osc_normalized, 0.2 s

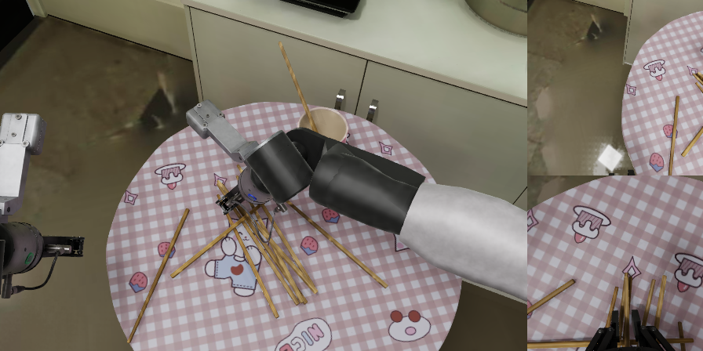R 567 19 30, 37 18 -91, 44 -90 -1, 15. L 491 270 131, 41 -12 -91, -26 -96 1, 15. Camera 122 73 823, 51 -12 -85, -23 -97 0

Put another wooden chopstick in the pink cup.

[0.004, -0.002, -0.034, 0.000, 0.000, 0.000, 0.57, 0.000, 0.000, 0.000, 0.000, 0.000, 0.000, 0.58]
